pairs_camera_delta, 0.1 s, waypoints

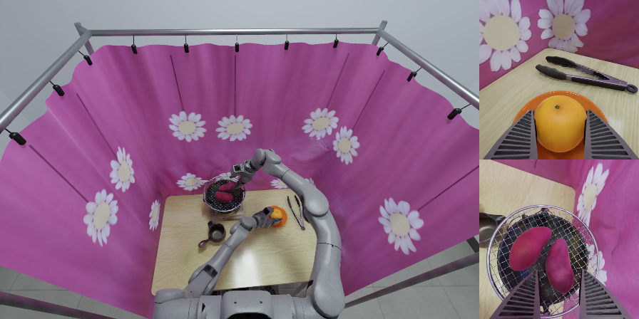R -37 137 1266, -46 46 76, -23 -89 40, 62. L 238 357 1380, 64 3 76, 58 63 -51, 76. Camera 1307, 2 -66 -75

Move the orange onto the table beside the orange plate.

R: position x=+0 y=+0 z=+1 rotation rx=+0.1 ry=+0.1 rz=+0.0 grip=+2 | L: position x=+0 y=-2 z=-2 rotation rx=-0.2 ry=+0.1 rz=+0.4 grip=-41
